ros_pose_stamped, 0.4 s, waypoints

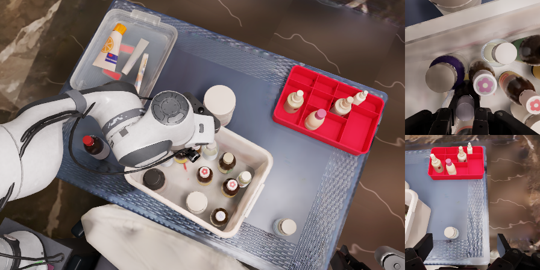R 351 -409 395, 48 1 -88, -2 -100 -2, 88. L 457 39 135, 1 0 -100, -37 -93 -1, 25. Camera 276 -107 1113, 24 10 -97, 40 -92 0
right_pose: {position: {x: 0.3511, y: -0.4092, z: 0.3949}, orientation: {x: -0.969, y: 0.011, z: -0.246, w: 0.008}}
right_gripper: {position: 0.0884}
left_pose: {position: {x: 0.4567, y: 0.0388, z: 0.1347}, orientation: {x: -0.982, y: 0.189, z: -0.005, w: 0.003}}
left_gripper: {position: 0.0251}

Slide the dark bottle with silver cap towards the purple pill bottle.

left_pose: {position: {x: 0.4549, y: 0.0376, z: 0.1317}, orientation: {x: -0.982, y: 0.188, z: -0.005, w: 0.001}}
left_gripper: {position: 0.0000}
